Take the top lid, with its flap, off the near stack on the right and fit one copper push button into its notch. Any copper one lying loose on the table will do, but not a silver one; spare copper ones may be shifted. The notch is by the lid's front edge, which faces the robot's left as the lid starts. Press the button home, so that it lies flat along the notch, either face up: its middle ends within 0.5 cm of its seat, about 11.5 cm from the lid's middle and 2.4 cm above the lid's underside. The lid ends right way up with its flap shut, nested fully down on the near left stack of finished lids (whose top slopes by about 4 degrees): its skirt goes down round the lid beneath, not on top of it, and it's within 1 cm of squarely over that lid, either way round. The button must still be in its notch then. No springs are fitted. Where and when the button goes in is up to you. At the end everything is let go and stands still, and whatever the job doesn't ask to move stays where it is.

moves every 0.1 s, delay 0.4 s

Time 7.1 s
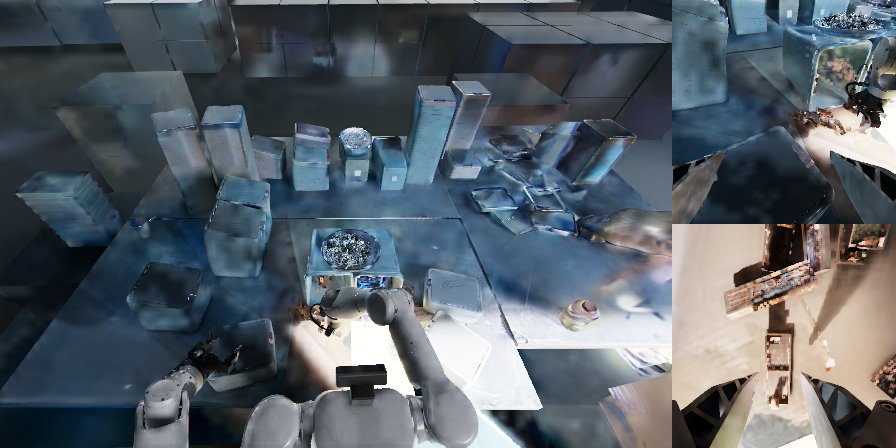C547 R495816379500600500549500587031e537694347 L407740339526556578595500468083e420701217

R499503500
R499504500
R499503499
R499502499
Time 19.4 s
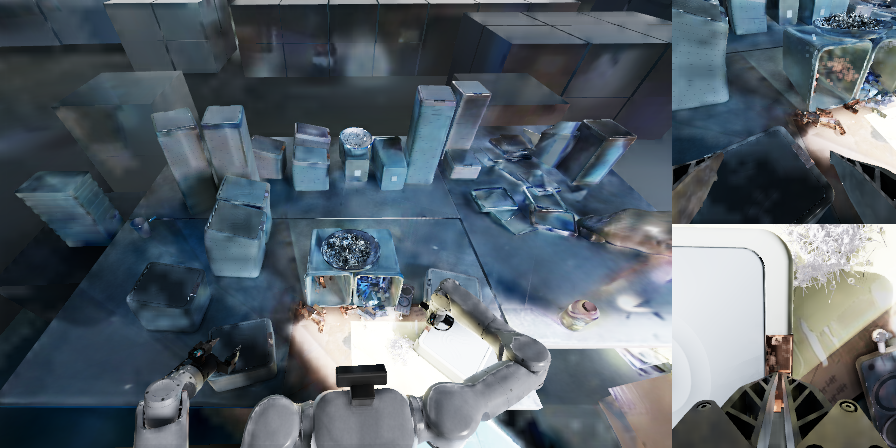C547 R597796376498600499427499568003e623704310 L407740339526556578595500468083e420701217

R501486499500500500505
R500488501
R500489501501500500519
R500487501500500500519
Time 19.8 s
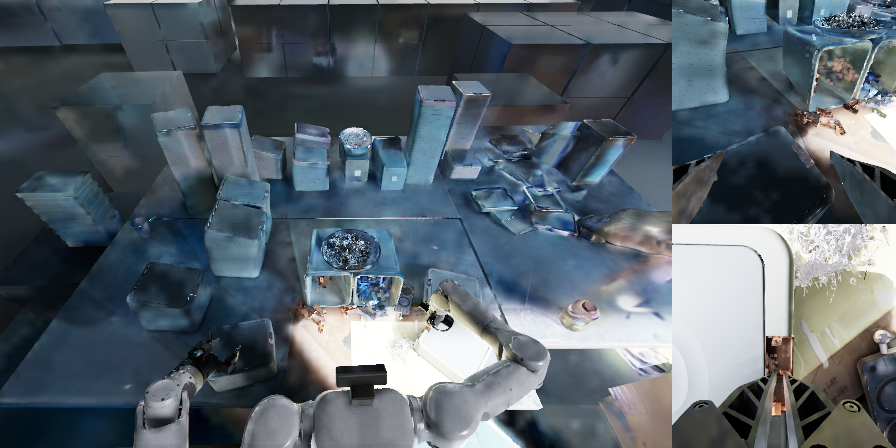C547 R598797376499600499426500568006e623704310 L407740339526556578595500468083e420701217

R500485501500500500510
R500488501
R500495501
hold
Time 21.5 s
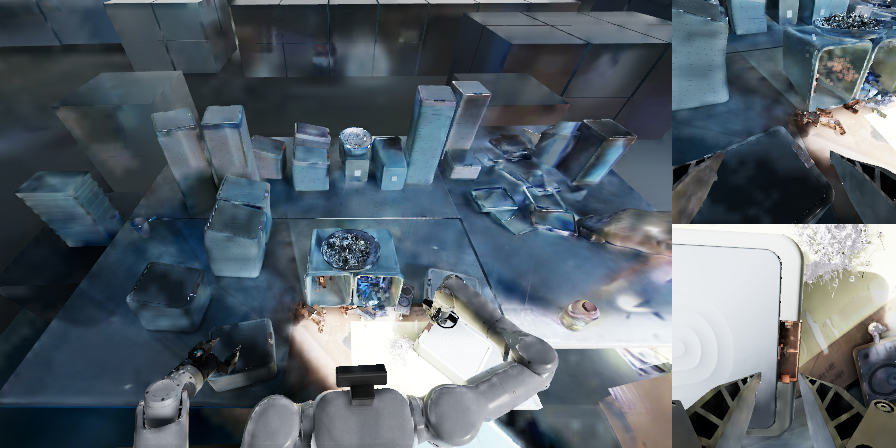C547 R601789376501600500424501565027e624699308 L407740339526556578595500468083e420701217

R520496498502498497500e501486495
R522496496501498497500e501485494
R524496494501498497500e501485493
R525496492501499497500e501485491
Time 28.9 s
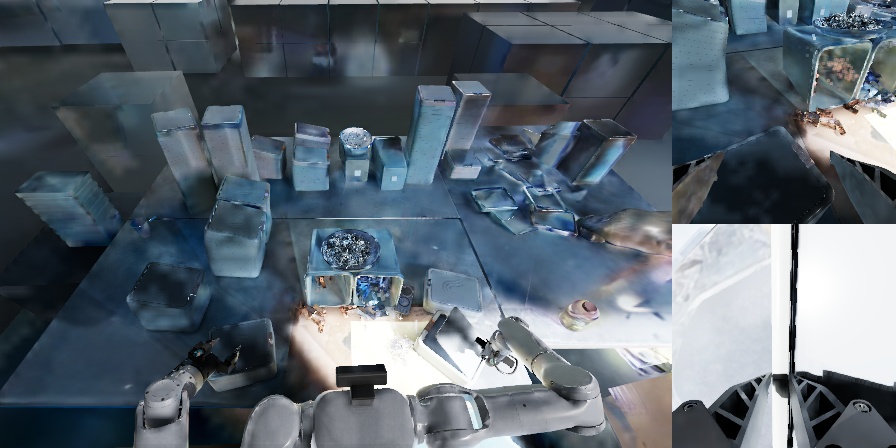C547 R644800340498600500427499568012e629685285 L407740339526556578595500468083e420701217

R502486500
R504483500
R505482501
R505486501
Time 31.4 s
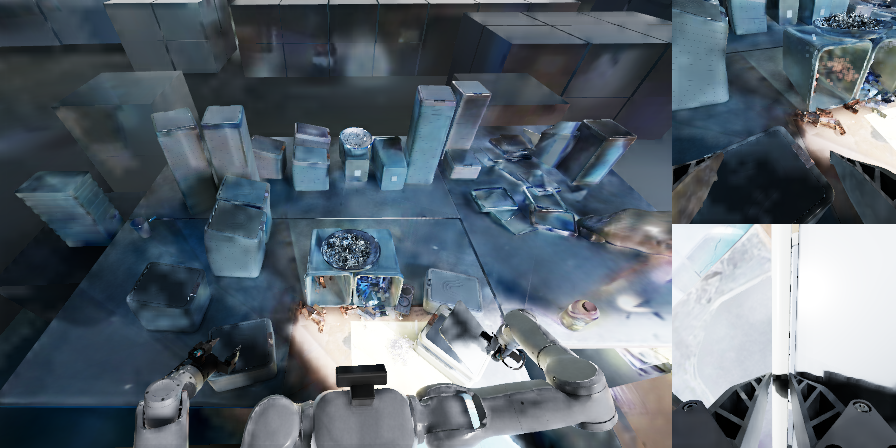C547 R644787340498600499427499568012e625672285 L407740339526556578595500468083e420701217

R486477524503494498490e491481511
R474469534503490497490e485473518
R460467539502486496490e480468526
R444472540500483497490e474468534
R429481535498480498490e470471540
R417492525496477499490e466476543
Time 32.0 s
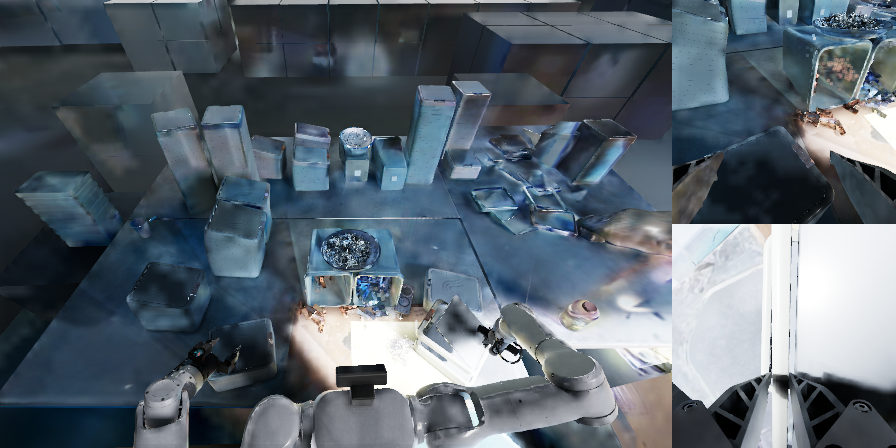C547 R640780347500600502423499564012e623667288 L407740339526556578595500468083e420701217

R410503512493476500490e464482545
R412511499491478501490e465489543
R422515488491480502490e469495537
R441514484493484501490e475498528
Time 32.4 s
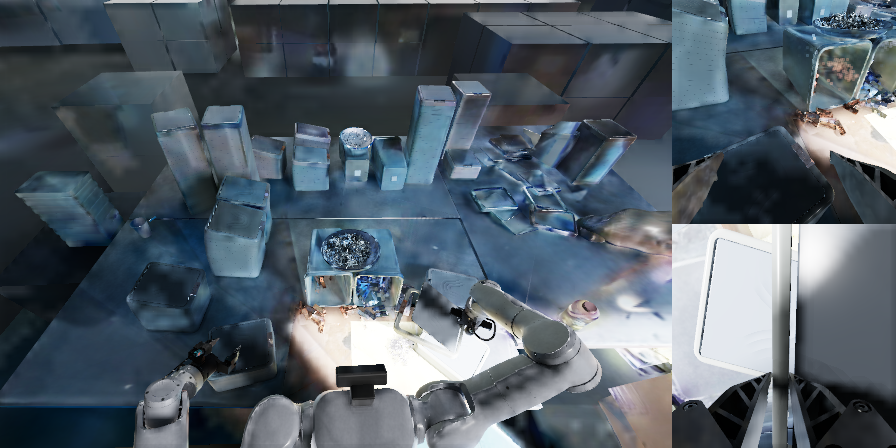C547 R615770362502600504410501543012e612656301 L407740339526556578595500468083e420701217

R463510487495491501490e485500517
R485504493497496501490e494501508
R497502498
hold
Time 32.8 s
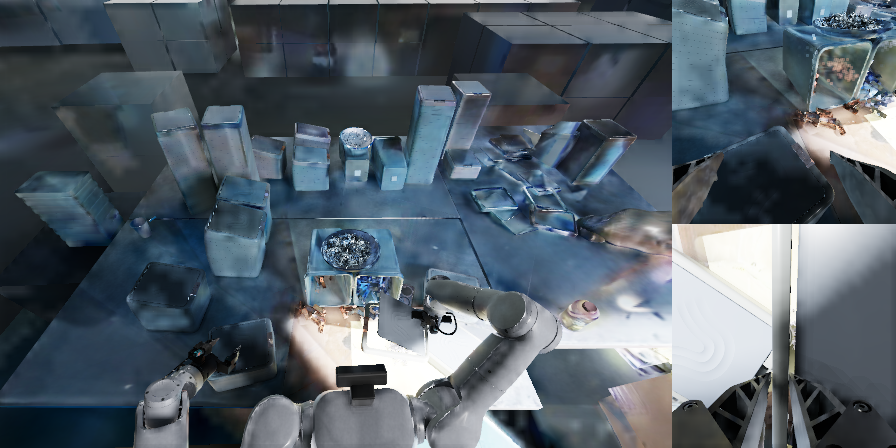C547 R582773360501600494401502515012e599652315 L407740339526556578595500468083e420701217

hold
hold
hold
R496498505502500499490e496498502
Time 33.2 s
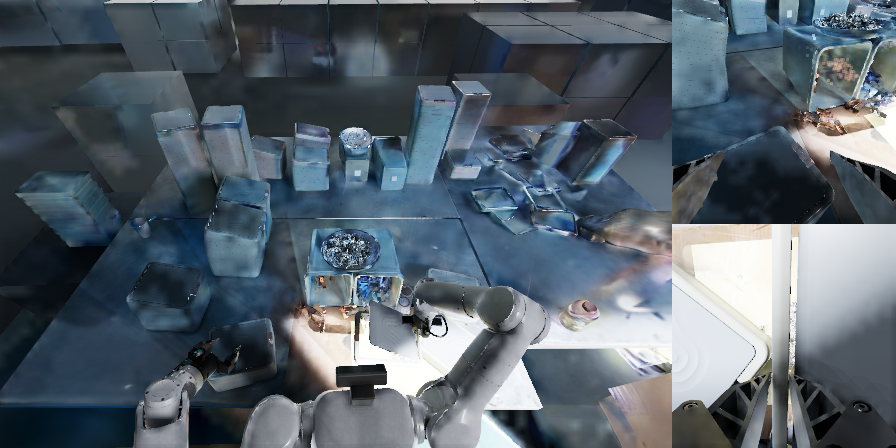C547 R575775358501600490400502509012e596651319 L407740339526556578595500468083e420701217

R485492519504499498490e486495508
R467486534507498496490e472493515
R447482544509497495490e458492521
R424482540509495496490e447493524
R404486529508493498490e440497524
R389492509505493500490e435502522
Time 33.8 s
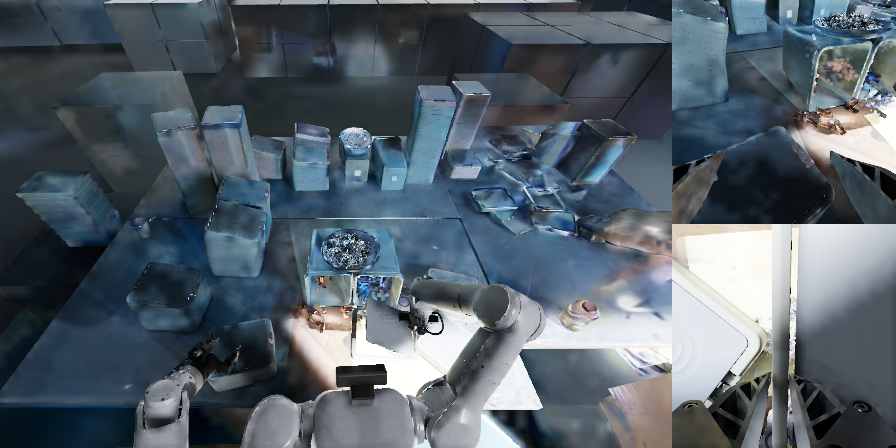C547 R571773363502600495401503510012e591651321 L407740339526556578595500468083e420701217

R384499487501493501490e435507518
R390504467497493502490e439511513
R406507456494493502490e447512508
R430507456494495502490e459511504
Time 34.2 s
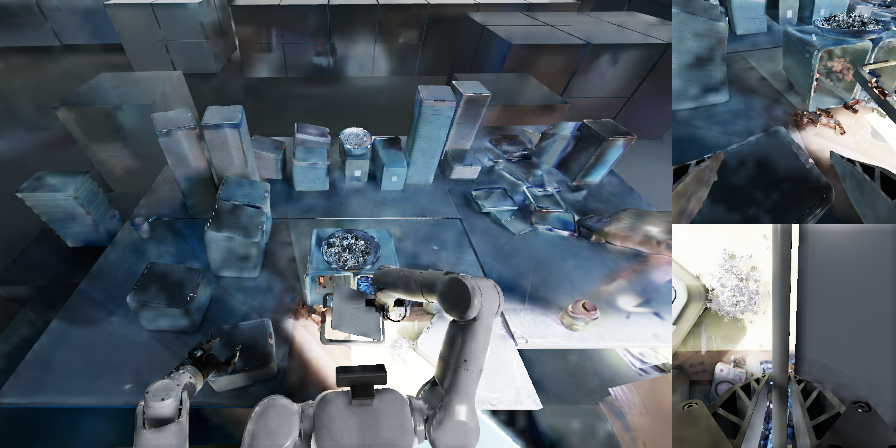C547 R537766375504600507400504506012e571649329 L407740339526556578595500468083e420701217

R458505469496497501490e475507502
R484502487e490503501
R497500498
hold
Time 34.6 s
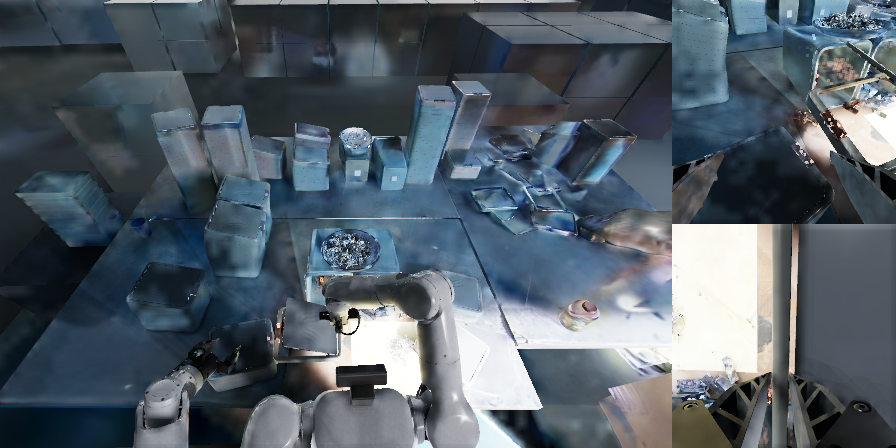C547 R496767361500600502400500499012e549652333 L407740339526556578595500468083e420701217

hold
hold
hold
hold
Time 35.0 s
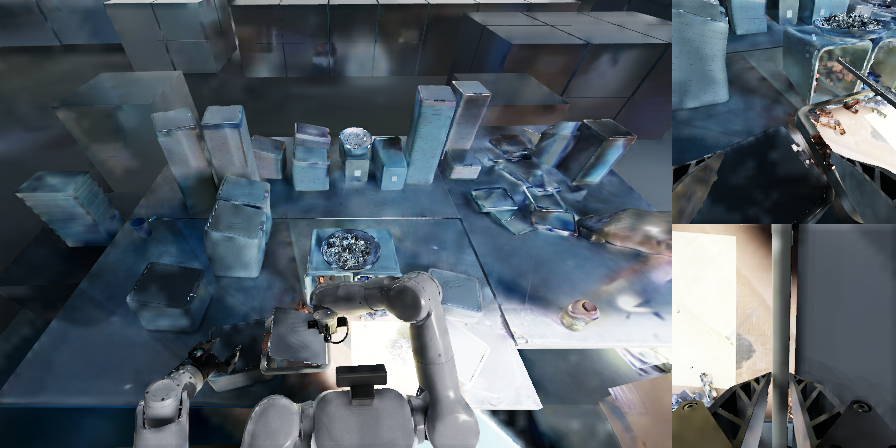C547 R489768355500600500400500496012e544654333 L407740339526556578595500468083e420700217

L499500499e500498500
L497500498498499500500e500493499
L494499495496497500500e501486499
L491499493495496500500e502479499
L489499491493495500500e502473500
L487499489492494500500e503467502
L487498489491494501500e503461504
L487498490489494501500e503457508
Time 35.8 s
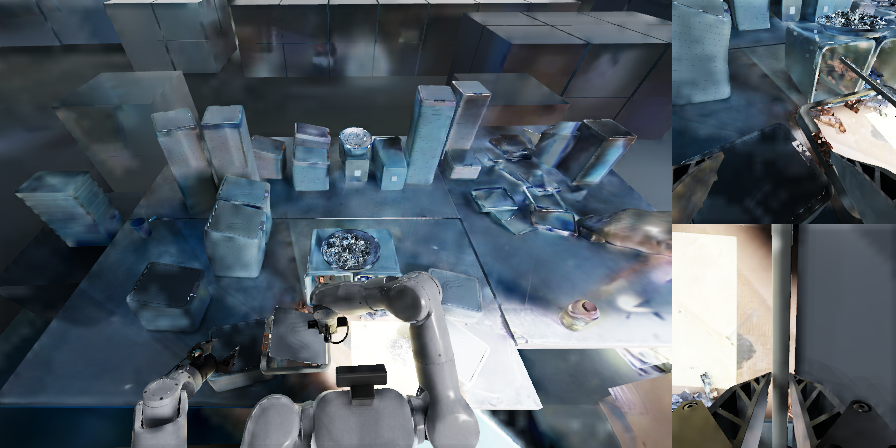C547 R489768355500600500400500496012e544654333 L406739338525558577595498470083e420696217

L488498491487494501500e503454513
L490497493487494502500e504452518
L493498495486494502500e505451523
L496500497485495502500e505451529
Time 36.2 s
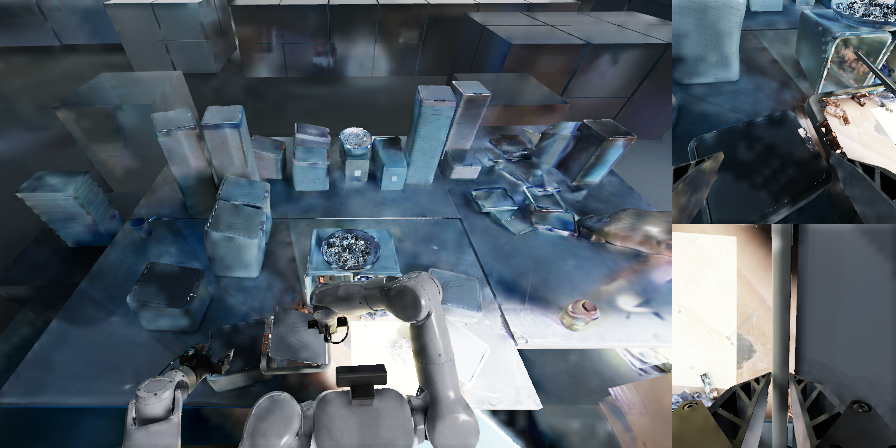C547 R489768355500600500400500496012e544654333 L402738334520566572597494478083e421683218

L499502500485496502500e505453535
L503505503485497502500e505456540
L507508504484497502500e505459545
L511512505484498501500e506464548
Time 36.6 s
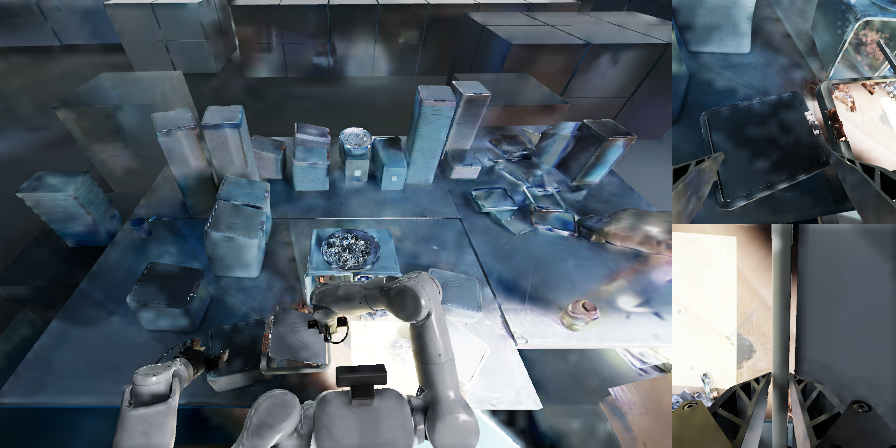C547 R489768355500600500400500496012e544654333 L399736332514578561599491489083e422664226

L514515506484499501500e505470551
L517519505484499500500e505476552
L520521504485500499500e505481552
L521523502485501499500e505486550
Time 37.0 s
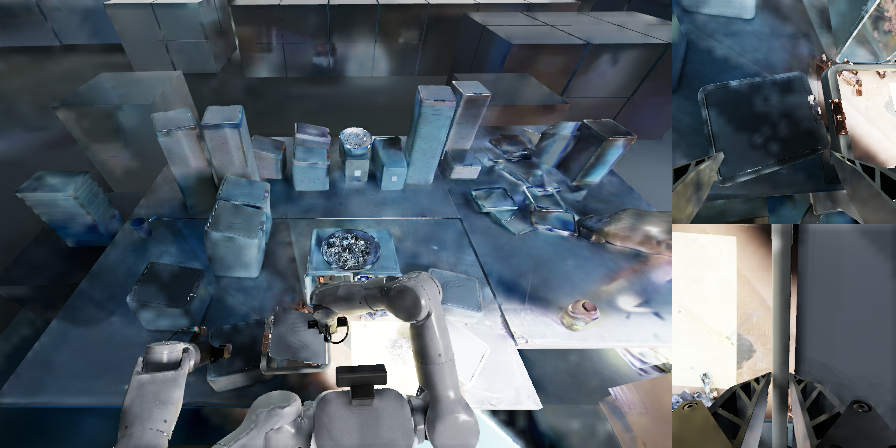C547 R489768355500600500400500496012e544654333 L401738334511589544599490496083e424648242

L522524500486501499500e505491548
L522524498487500499500e504495544
L521523496488500499500e504498539
L519520496490501498500e503501534
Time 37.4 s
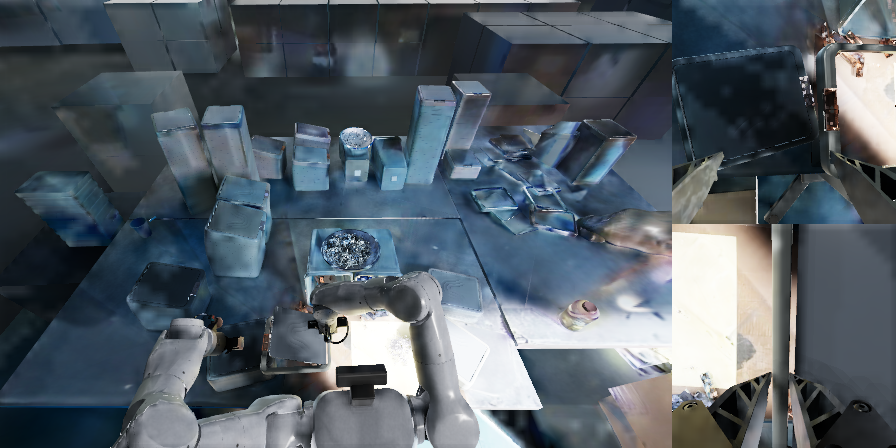C547 R489768355500600500400500496012e544654333 L409745337513596525599487500083e425638262

L515516496491501499500e502502527
L511512497493500499500e502502520
L507507498497500499500e502501512
L502503498e501500504
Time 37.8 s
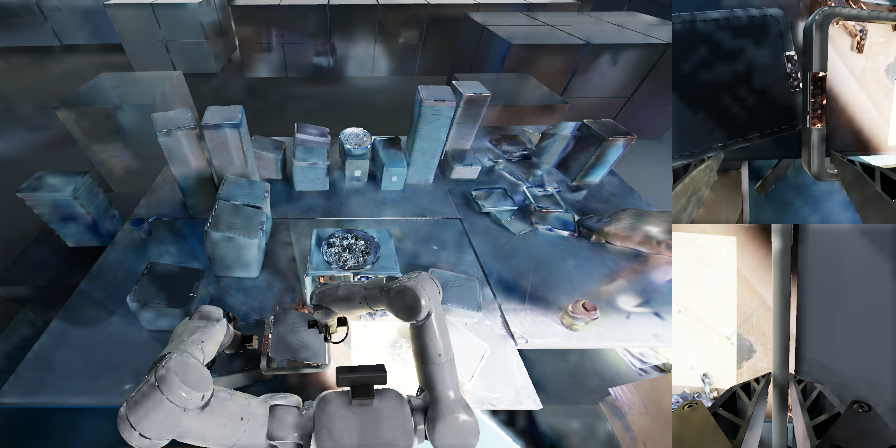C547 R489768355500600500400500496012e544654333 L417753337515598510599484502083e426636278

hold
hold
hold
hold
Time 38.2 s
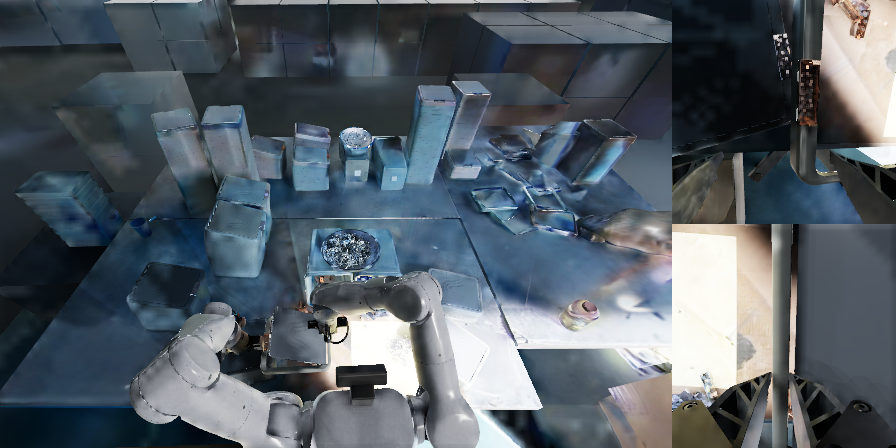C547 R489768355500600500400500496012e544654333 L422758336517598501598482503083e426637286

L502506499
L504511498
L506514496499499499500
L506513497
L505512498
L503507498
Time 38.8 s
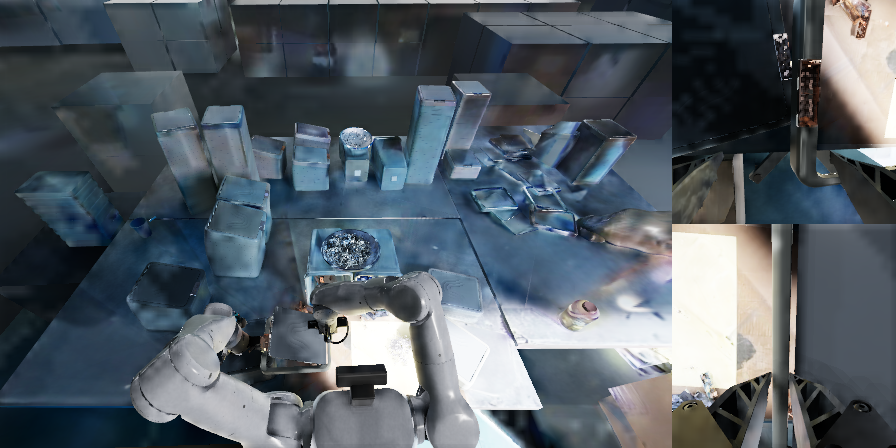C547 R489768355500600500400500496012e544654333 L422760336517598502598483504083e426637287

L504507499499500502490
L504508500499500504490
L505508499499501504494
L504507499500500503500
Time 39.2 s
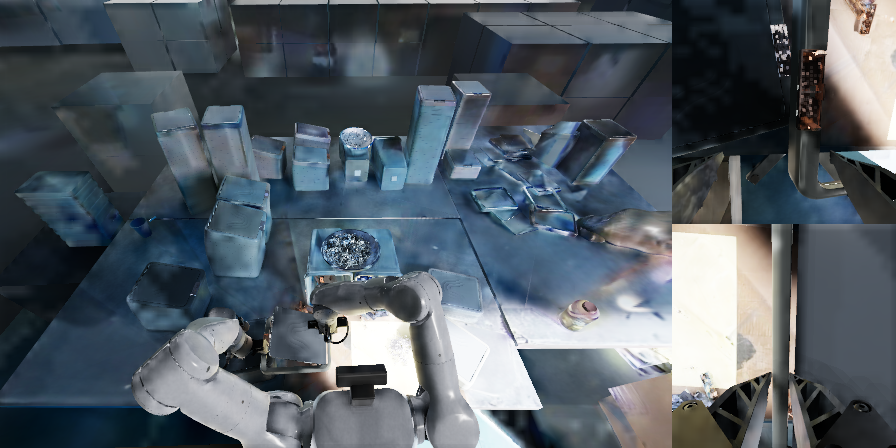C547 R489768355500600500400500496012e544654333 L424765335518598501598482505083e425638290

L504506499500500503500
L503506499
L503505500499501502500
L502504500499501502500
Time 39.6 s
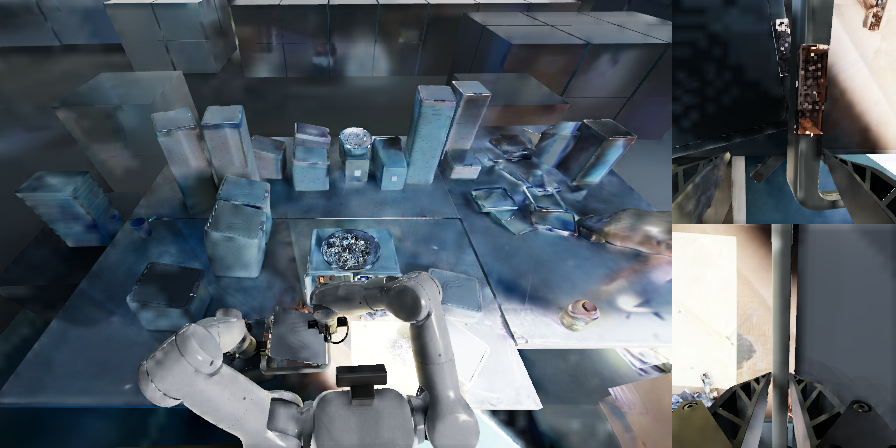C547 R489768355500600500400500496012e544654333 L425768335513599501599487505073e426639293

L504502500500501502479
L504500500500500502479
L504499500500500502489
L504499500500500502500
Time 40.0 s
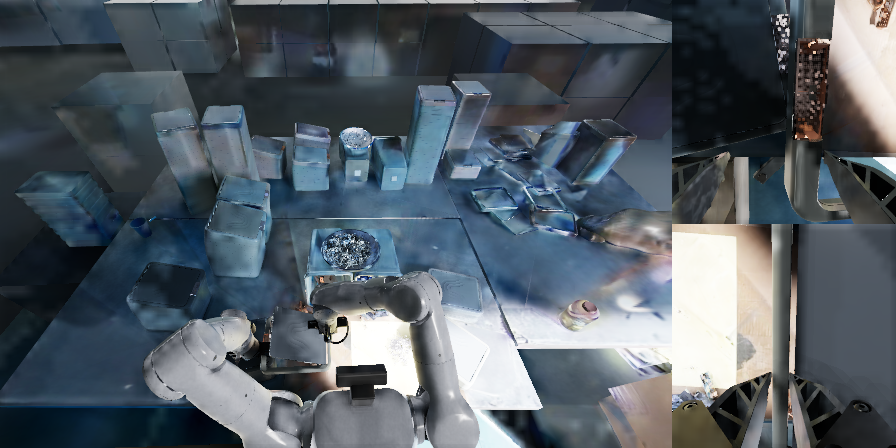C547 R489768355500600500400500496012e544654333 L426770335510600500599490505073e427639295

L504499500500501502500
L504499500
L504499500500500502500
L503499500
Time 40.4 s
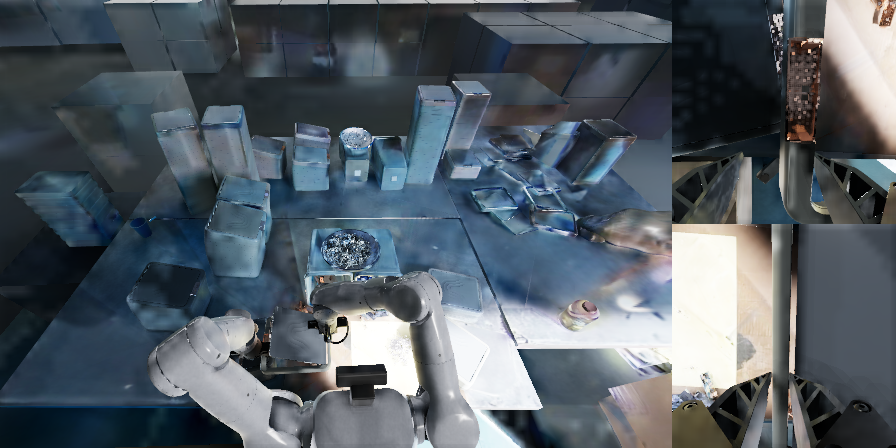C547 R489768355500600500400500496012e544654333 L428770335507600500600493506052e428638296

L503499500500501502500
L503500501
L504500501500501502500
L504499500
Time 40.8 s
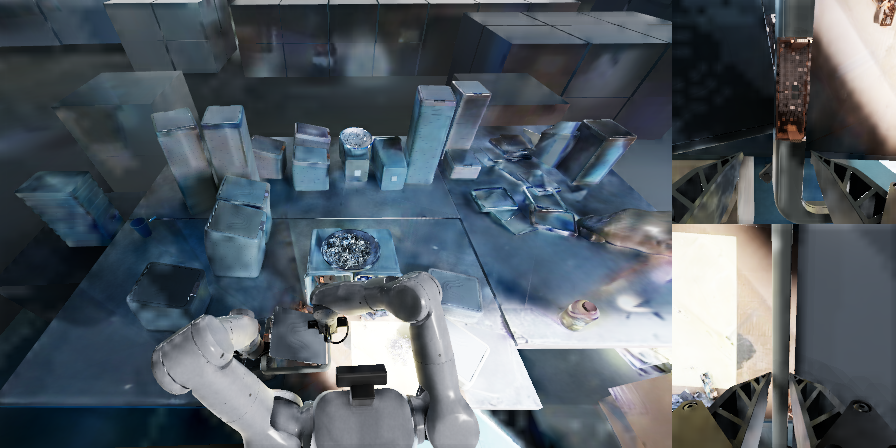C547 R489768355500600500400500496012e544654333 L429769335505600500600495506052e430637296

L504499500500500502500
L502499500500500501460
L501500500500501500460
L500500500500500500462
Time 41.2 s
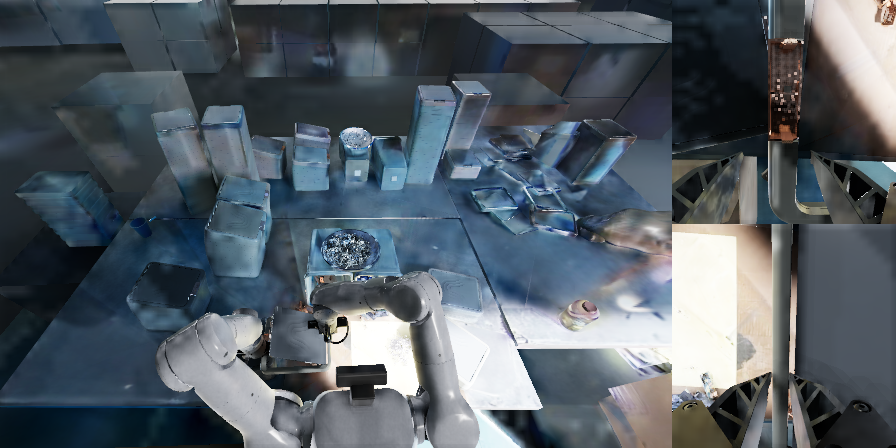C547 R489768355500600500400500496012e544654333 L430769335502600500600498505052e432637297

L501500500500500500480
L501500500500500500480
L501500500500500500480
hold
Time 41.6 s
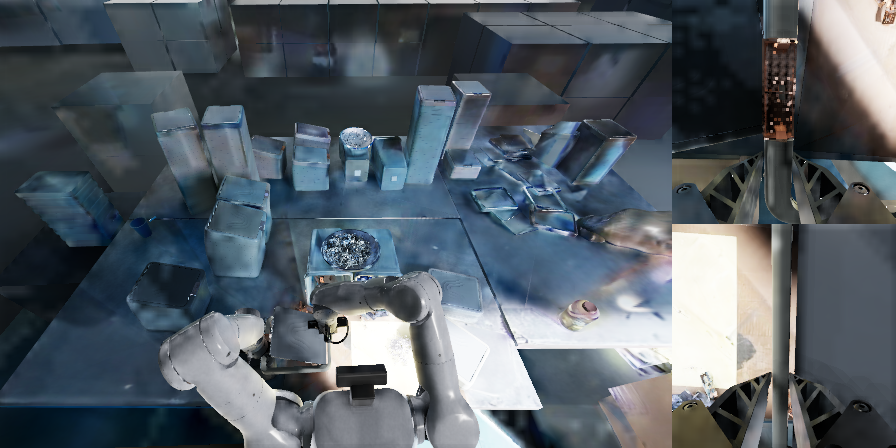C547 R489768355500600500400500497012e544654333 L431769335501600500600499505021e433636297

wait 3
R501500500500500500514
R502500500500500500510
R502500500500500500507
hold
R499496499
R498493499
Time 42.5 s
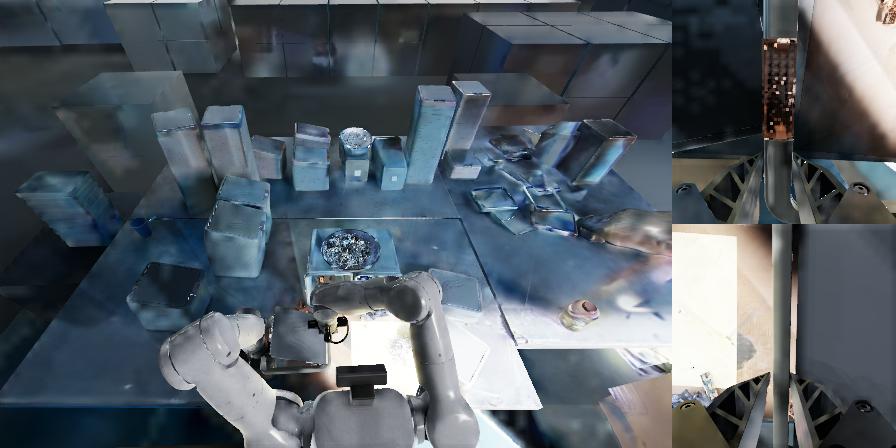C547 R489767356500600500400500497017e544654333 L431769335500600500600500505021e433636297

R497490499
R497490499
R501488501500500500525
R505486501500500500525
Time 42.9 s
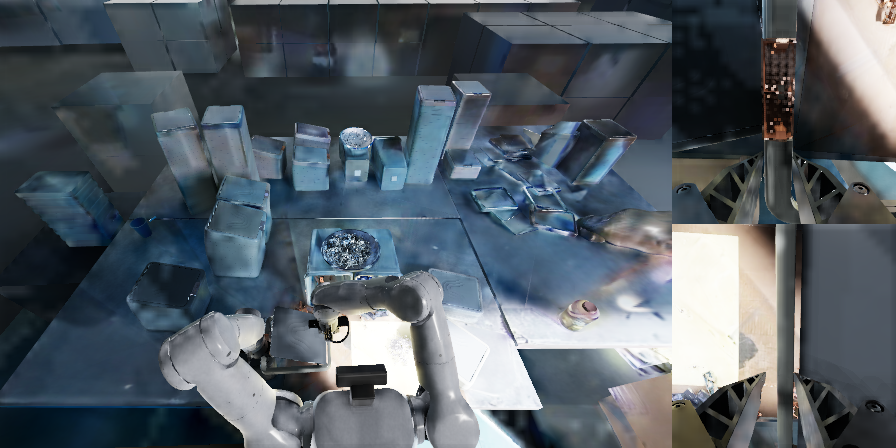C547 R490767356500600500400500497021e544653332 L431769335501600500600499505021e433636297

R507485501500500500514
R507487499
R507487499500500499537
R507487499500500499537
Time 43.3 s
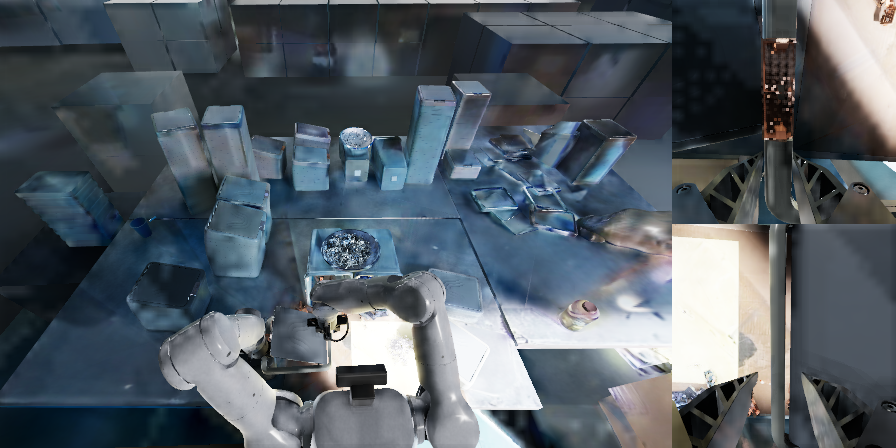C547 R489763355500600499400500497032e545652331 L431769335501600500600499505021e433636297

R507486500500500500523
R508486500500500500505
R508486500
R505491499
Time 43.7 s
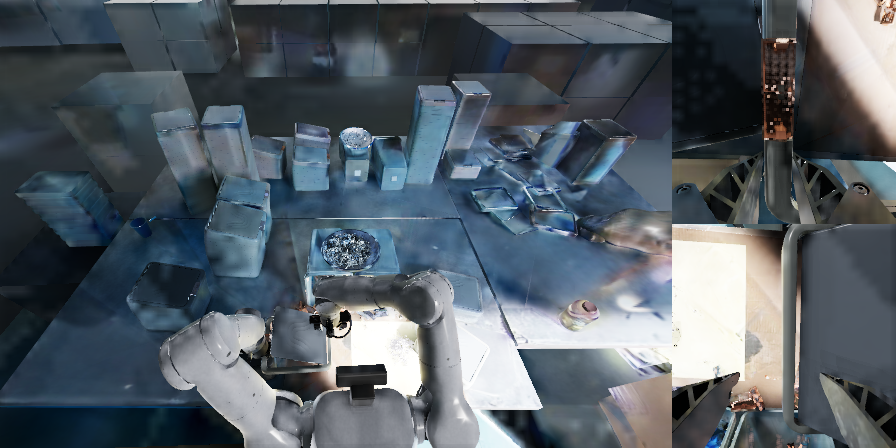C547 R492757356500600499400500497069e549648329 L431769335501600500600499505021e433636297

R503497500
R502500499
R502500499
R502500499
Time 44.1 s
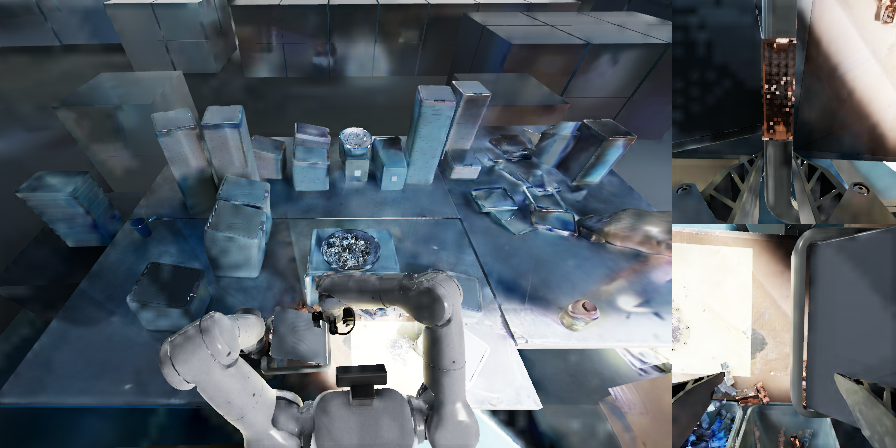C547 R494752356500600500400500497082e552646327 L431769335501600500600499505021e433636297

R502500499
R502501499
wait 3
L491500505501499500490e495502500
L468500514502496501490e483507498
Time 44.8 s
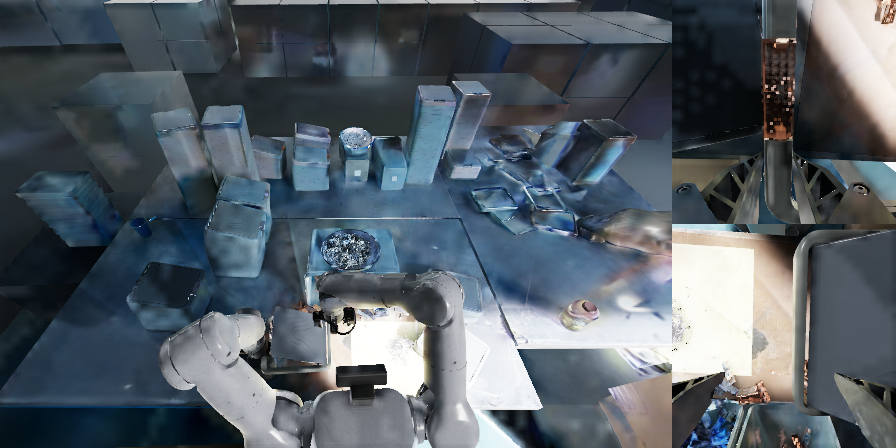C547 R494751356500600500400500497082e553645327 L431769335501600500600499505021e433636297

L439502520503492502490e469515496
L417507514503489503490e461521494
L408511499501488504490e460524492
L418513486498489504490e467523492
L446511485498492503490e478516495
L479506492499496501490e491507498
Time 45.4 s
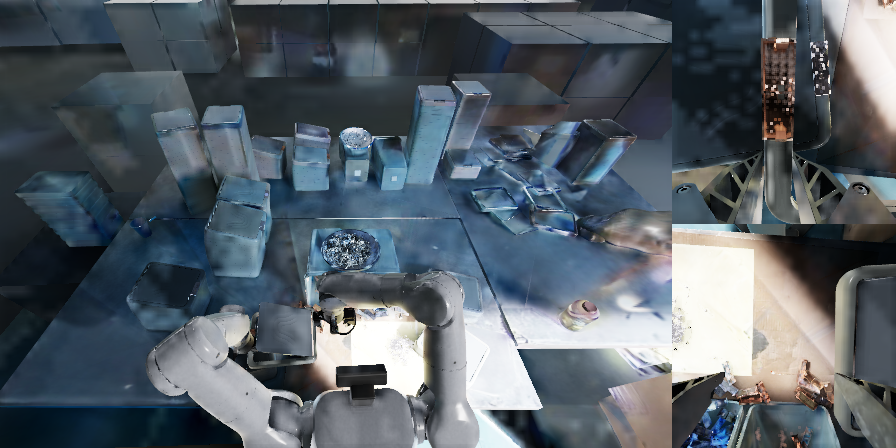C547 R494751356500600500400500497082e553645327 L413769340498600503599502512021e425640296

L497502498
hold
hold
hold
